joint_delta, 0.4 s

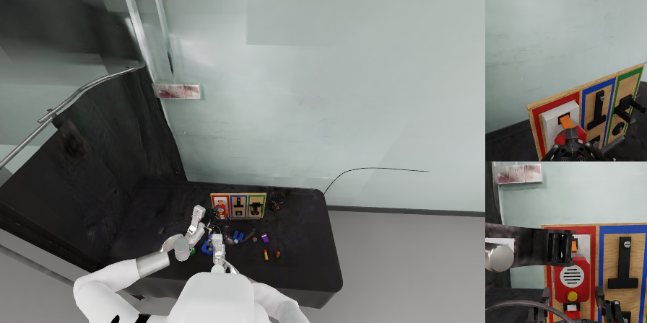R joints 27 1 -72 -67 14 -19 -63, 506 81 162, 98 9 20, 9 -100 0, 59. L joints -45 55 74 -114 -59 -2 32, 516 96 232, 90 -41 -15, -41 -91 -1, 0. Camera -41 -64 1186, 67 5 -74, 8 -100 1

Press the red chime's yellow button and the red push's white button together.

R492524501465526499532460 L506502504485503506524500
